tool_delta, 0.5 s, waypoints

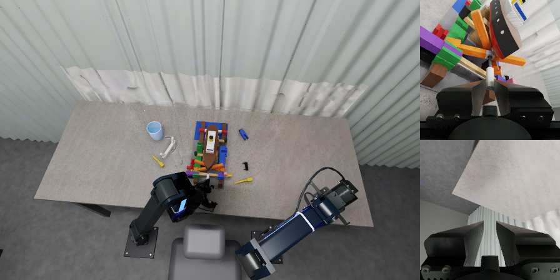R 449 858 203, 52 80 29, -51 2 86, 19. L -14 1061 347, 43 44 79, 70 -72 2, 13. Camera 1173, 0 88 47, 100 0 0

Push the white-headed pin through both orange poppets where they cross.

R500500500500500500501 L503500504500499501487
